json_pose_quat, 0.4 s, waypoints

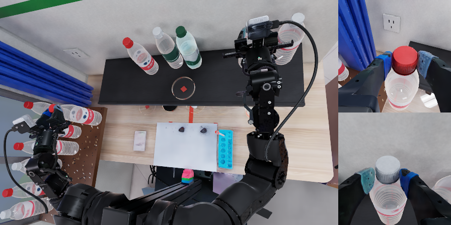R 507 -245 376, 95 10 -30, 11 -99 1, 30. L 268 380 419, 92 29 -25, 31 -95 3, 30. Camera 151 -212 897, 20 34 -92, 8 -94 -33
{"right": {"position": [0.507, -0.245, 0.376], "rotation": [0.030, -0.805, -0.046, -0.590], "gripper": 0.030}, "left": {"position": [0.268, 0.380, 0.419], "rotation": [0.085, -0.781, -0.132, -0.605], "gripper": 0.030}}

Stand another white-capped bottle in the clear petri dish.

{"right": {"position": [0.489, -0.199, 0.431], "rotation": [0.068, -0.781, -0.093, -0.613], "gripper": 0.000}, "left": {"position": [0.168, 0.437, 0.378], "rotation": [0.168, -0.763, -0.229, -0.580], "gripper": 0.000}}
